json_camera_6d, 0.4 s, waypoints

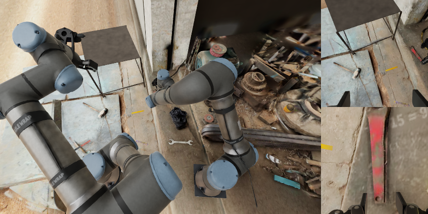R 12 -46 1289, -2 50 87, 89 -38 24, 45. L -332 -166 735, 2 5 100, 100 5 -2, 87. Camera 1073, 2 -50 -87
{"right": {"position": [0.012, -0.046, 1.289], "rotation": [-0.449, -0.776, 0.442, 0.893, -0.382, 0.237], "gripper": 0.045}, "left": {"position": [-0.332, -0.166, 0.735], "rotation": [0.054, -0.997, 0.048, 0.998, 0.053, -0.020], "gripper": 0.087}}

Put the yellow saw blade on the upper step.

{"right": {"position": [0.025, -0.049, 1.280], "rotation": [-0.453, -0.774, 0.442, 0.891, -0.383, 0.242], "gripper": 0.044}, "left": {"position": [-0.332, -0.166, 0.735], "rotation": [0.054, -0.997, 0.048, 0.998, 0.053, -0.020], "gripper": 0.087}}
